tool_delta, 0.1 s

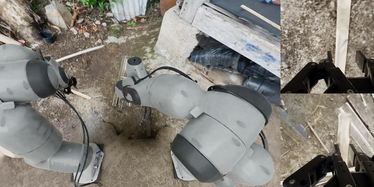R -21 787 386, -1 100 -1, -75 0 66, 20. L -501 857 446, 0 100 0, 36 0 93, 45. Camera 903, 1 90 44, 100 -2 0

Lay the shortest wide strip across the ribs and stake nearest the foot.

R436543502501501479480 L500500500500500500499
